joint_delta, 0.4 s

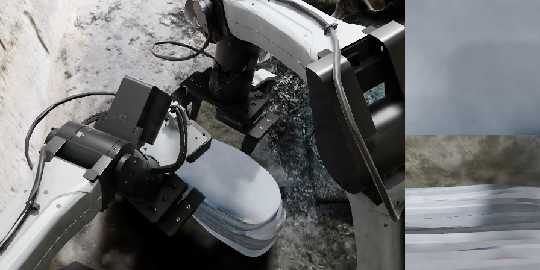R joints 32 115 92 -77 -18 62, 261 30 96, -30 18 -94, -53 -85 1, 98. L joints -23 55 37 -54 5 18, 176 105 98, 26 -20 -94, -66 -75 -3, 97. Camera -124 5 800, 48 6 -87, 3 -100 -5

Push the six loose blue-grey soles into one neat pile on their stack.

R480509515493499488501 L534462492467527523501
